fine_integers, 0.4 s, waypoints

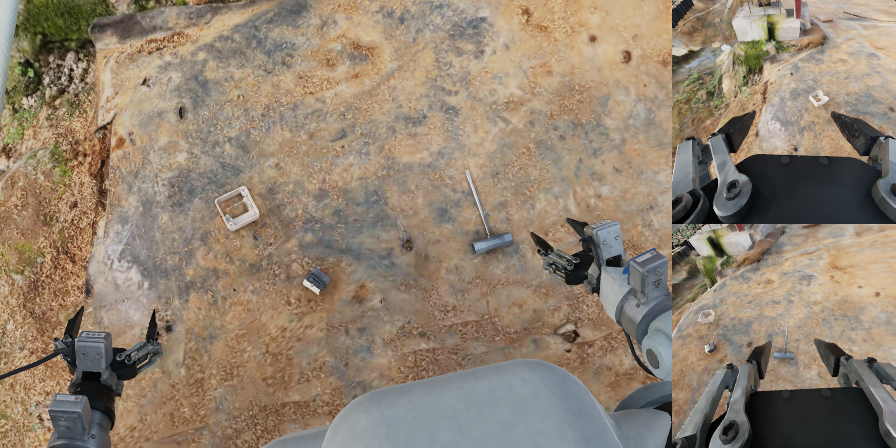R 289 -316 201, 70 21 -68, 18 -98 -12, 61. L 306 333 235, 80 -21 -56, -26 -97 -1, 101. Camera 105 58 1447, 21 -5 -98, -22 -98 0
28921,-31645,20121,-27151,-1709,-11575,6134,30598,33344,23536,26577,-3492,14037,10140

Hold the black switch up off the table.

30769,-20487,16564,-26946,2476,-6160,5008,30598,33344,23536,26577,-3492,14037,10140
